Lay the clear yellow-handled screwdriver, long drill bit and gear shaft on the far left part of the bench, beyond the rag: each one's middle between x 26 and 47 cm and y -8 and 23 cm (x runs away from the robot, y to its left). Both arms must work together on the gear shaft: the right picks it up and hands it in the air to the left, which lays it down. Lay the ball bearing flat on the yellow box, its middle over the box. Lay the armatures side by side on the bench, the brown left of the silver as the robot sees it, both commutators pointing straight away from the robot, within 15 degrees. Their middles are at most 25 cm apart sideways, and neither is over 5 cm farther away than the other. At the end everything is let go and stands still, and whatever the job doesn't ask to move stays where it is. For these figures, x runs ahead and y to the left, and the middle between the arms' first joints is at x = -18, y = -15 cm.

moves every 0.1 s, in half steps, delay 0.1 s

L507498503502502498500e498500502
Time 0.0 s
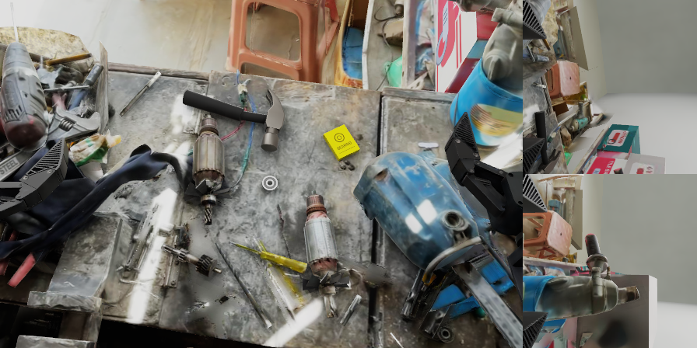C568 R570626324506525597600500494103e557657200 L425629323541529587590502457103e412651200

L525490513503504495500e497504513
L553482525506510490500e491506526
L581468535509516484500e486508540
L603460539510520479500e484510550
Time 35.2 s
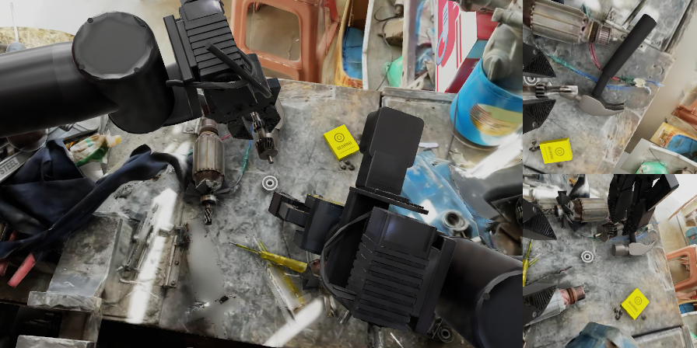C568 R508649298482587545594529481051e603597249 L492660335517598512592480535025e402594291

L449512530493462504490
L446512526493462506490
Re500470508 L446512524495460505490
Re500466508 L447510522495460505490
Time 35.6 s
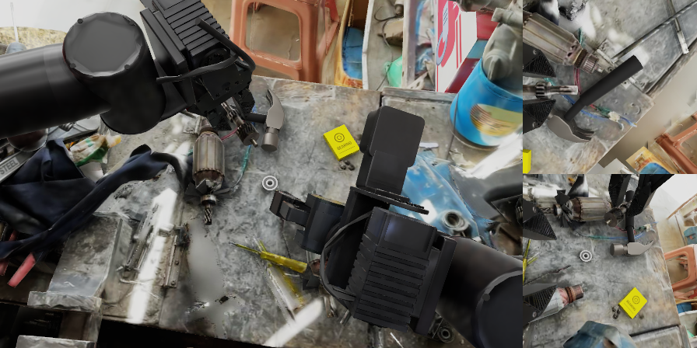C568 R508649298482588545593530480051e603595249 L481662341511599512579484560025e400595290

L447510518493462506490
L444510516493462504490
L442512515495462503490
Re499474506 L439512511495462505490
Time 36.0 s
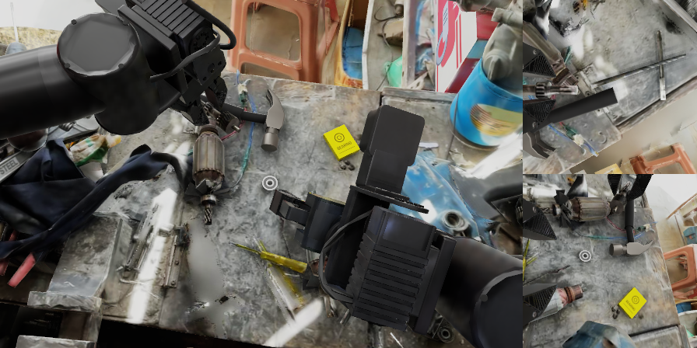C568 R508649299482587545594529481051e603591250 L471664344505599510560489579025e399596290

Re497470507 L441512509493462506490
L440512507493460506490
L438514505493460506490
L437522503493462506490
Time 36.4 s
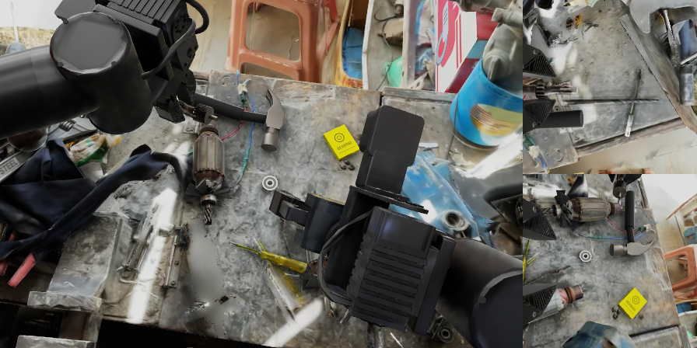C568 R508649299482587545594529481051e603588250 L459665346500600506536494593025e398596289

L437528503493462506490
Re497476505 L447540501493468506490
Re497474507 L459544501495476505490
L469542499497482503490
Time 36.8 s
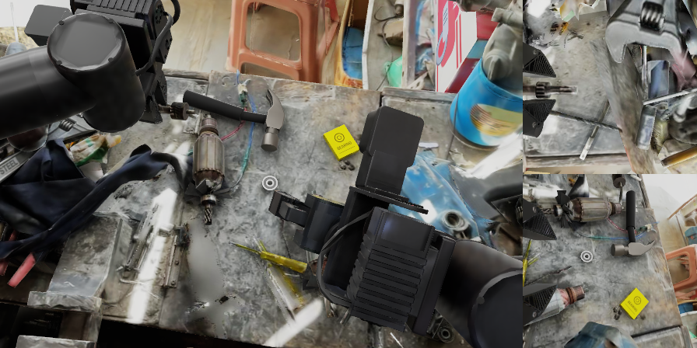C568 R508649299482587545594529481051e603587251 L449671347496600502515498599025e397598288

L485524497498490502490
L491522498
L496524501498498500490
L495526497
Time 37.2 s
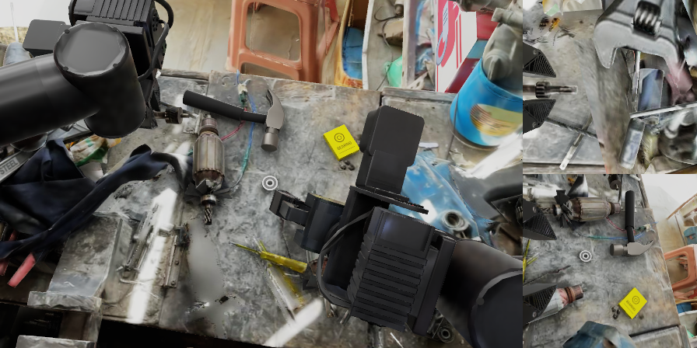C568 R508649299482587545594529481051e603585251 L447676347495600501510499599025e398600288

Re497480505 L498520498
Re497480505 L498516498
L498516498
L498516500500498500490
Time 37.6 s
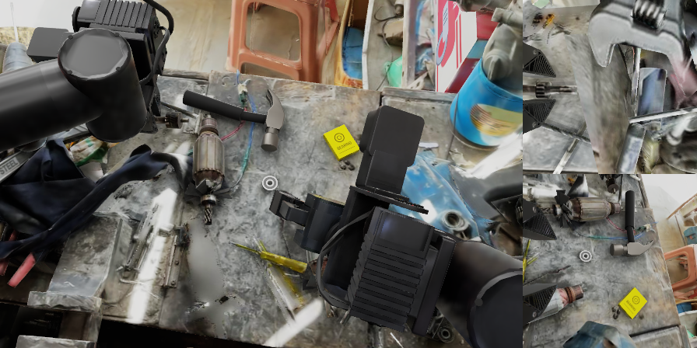C568 R508649299482587545594529481051e603583251 L447679347495600501510500600025e398602288

L498514500
L498514498
L498508498498498500522
Re497488503 L500504498498498500522
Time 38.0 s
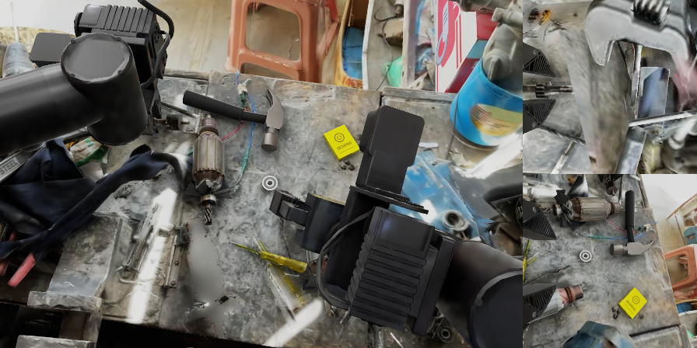C568 R508649299482587545594529481051e603583251 L446681347495600501509500600026e398603288

Re497490503 L500502500500500500519
L500502500500500500508
hold
hold
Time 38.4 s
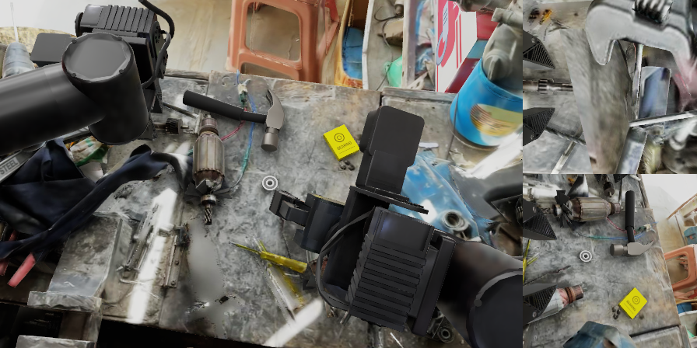C568 R508649299482587545594529481051e603582251 L447681347495600501509500600046e399602288

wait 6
R509494496 L506474501500506502500
R519488492500498500500 L512446499498514502500
R525482492500496500500 L526442507499528504500
R525482492 L531456510499536506500
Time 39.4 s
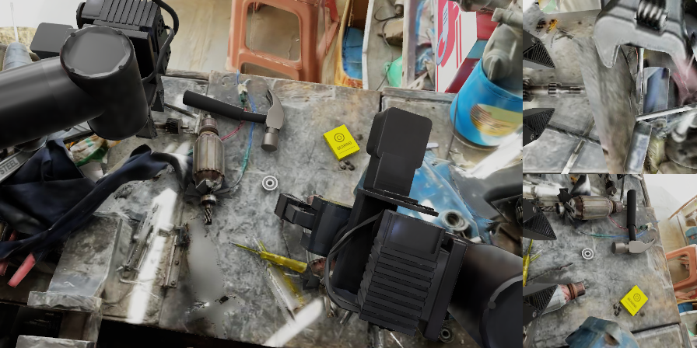C568 R510648297481588544594529482051e606581248 L449674346493600499519502598046e399600289

R525482494500498502500 L536474506499538506508
R525482492 L537480508497538505508
R528482496500498502500 L536484504497538505507
R525482492 L535486502497538507500
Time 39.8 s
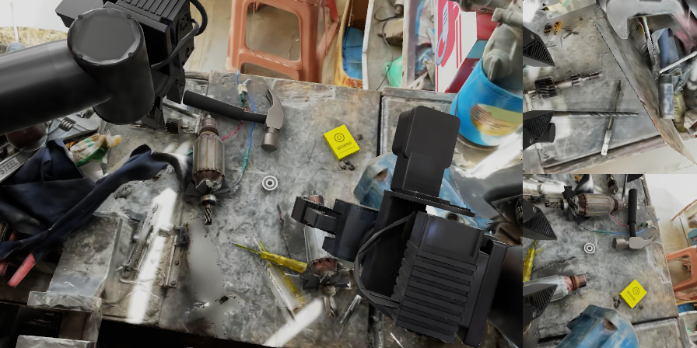C568 R515645295479588543594530484051e610579240 L456671347489599499545506589053e402596291

R527482494500498502500 L533488499497538507508
R525482492 L530488497497538507507
R528482496 L527486492497538507505
R525482492500498502500 L528488488497538507500
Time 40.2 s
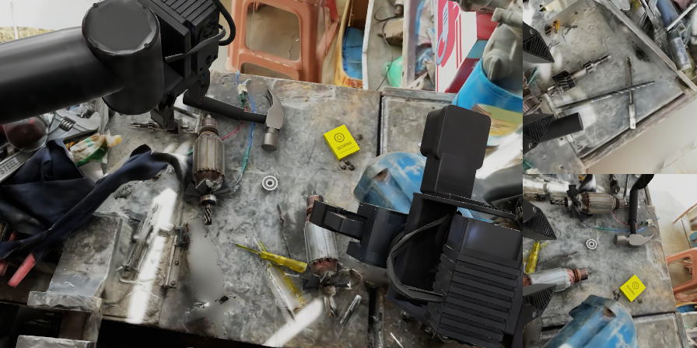C568 R520642293478588542594531485051e614578232 L463669345485599500567511573060e406592293

R525482492 L526486488497538505507
R528482496500498502500 L525488484497538505507
R525482494 L523488483497538507506
R528482496502498502500 L524488478495538507500
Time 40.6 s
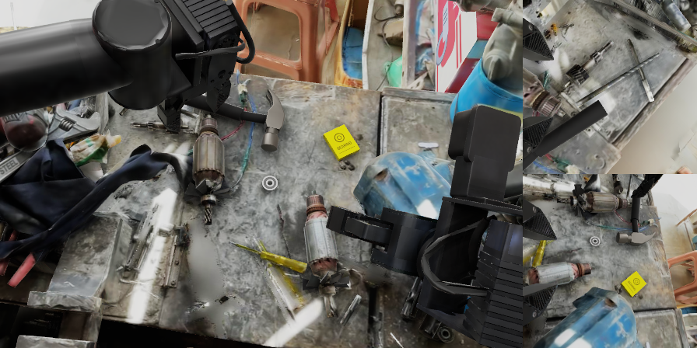C568 R524639290476588541594532487051e617577224 L468667342481598502584515552067e408589295

R525482494 L524486476497538507507
R528482496500500502500 L522486477497538507507
R526484496 L519488475497536505505
R524486499500500500500 L516490480497530505500
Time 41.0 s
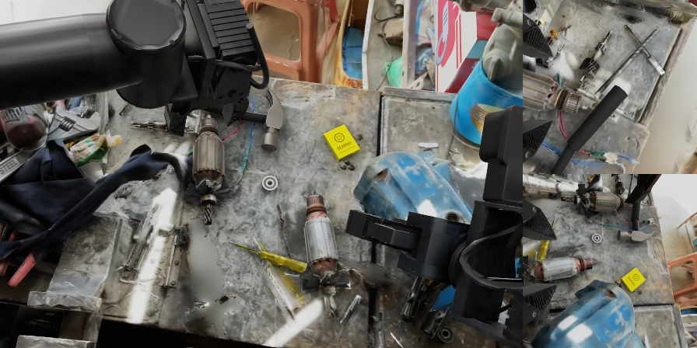C568 R529636288474588541594533489051e619577218 L472665336478597504594520527074e411585296

R518488498500498500500 L513492483499524504500
R511490502 L508494490500514502500
R509494502 L505496493500512502507e507472503
R510494500 L504496491498512502507e509470502
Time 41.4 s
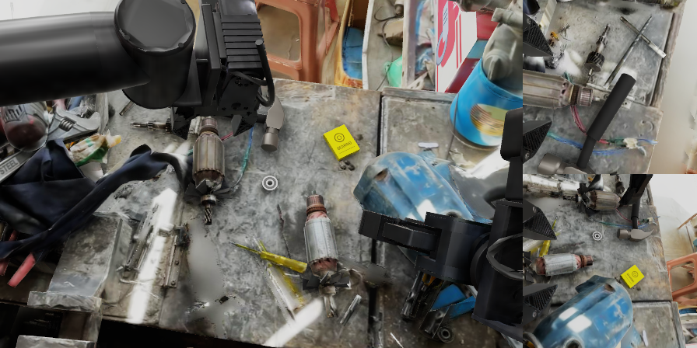C568 R531634288474588540594533490051e620577214 L474665334477597506596522516075e412583296

R512494499 L505492493499514504506
R510492500500500502500 L508492492500514502500
R510494500 L506496490500512502500
R513494501 L506496490498514502500
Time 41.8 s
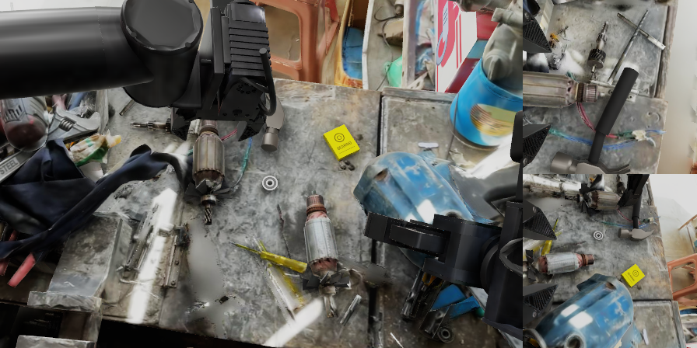C568 R533634287473588540594534491051e620577212 L475664332476597507597524507081e414579297

R509496502 L505498495498508500500e508476500
R505496503 Le506476501
R502498502 L497494505
L498496502
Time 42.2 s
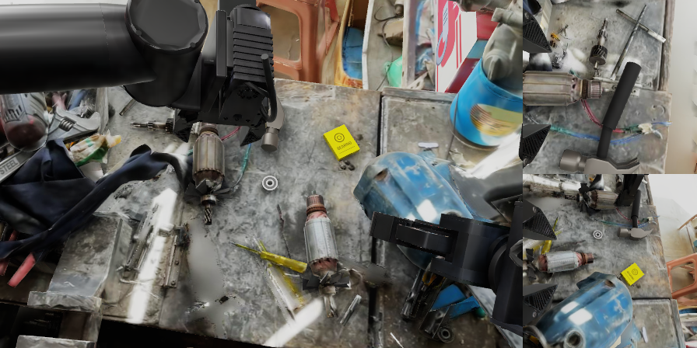C568 R533633287473588540594534490051e620578211 L475663331476597507597524503081e415577297

hold
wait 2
L493526506502502500500
L486550511
L485544505
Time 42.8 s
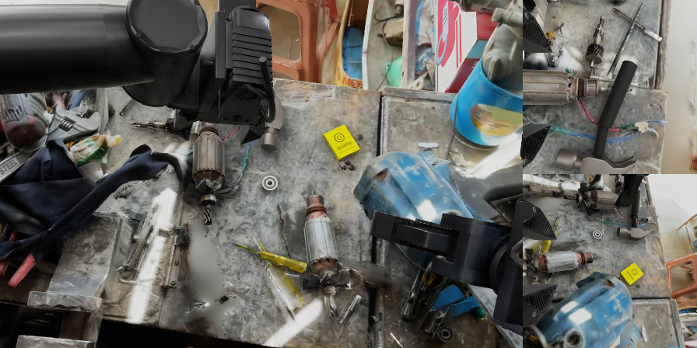C568 R534633287473587540594534490051e620578210 L475667332477597509597523502081e414578297

L486538503
L490536502
L487538499
L490530500
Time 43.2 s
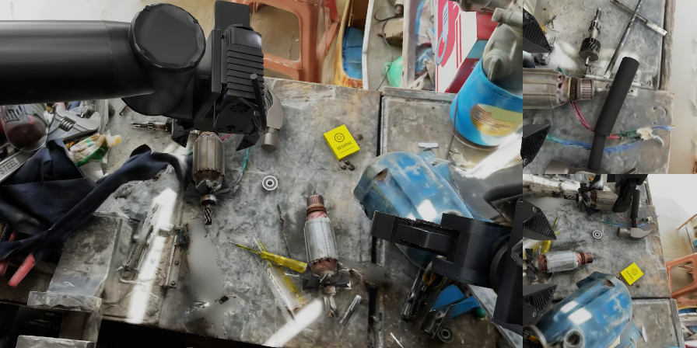C568 R534633287473587540594534490051e620578210 L473674333476597509597524502081e414581297

L492520502e506500501
L494516501e506498501
L495512503
L497512503
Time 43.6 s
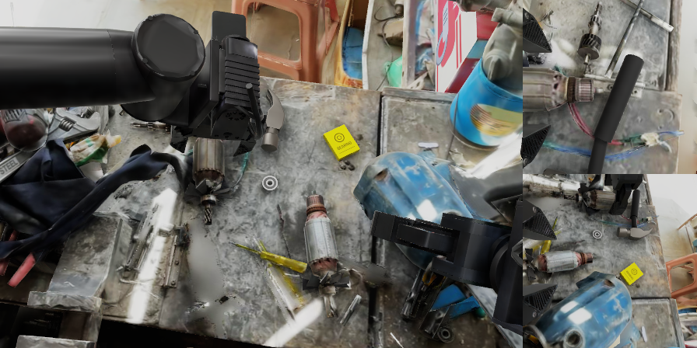C568 R534633287473587540594534490051e620578210 L472678333476597508597524502081e415582297

L496514501
L496516501
L496514501
L496512501
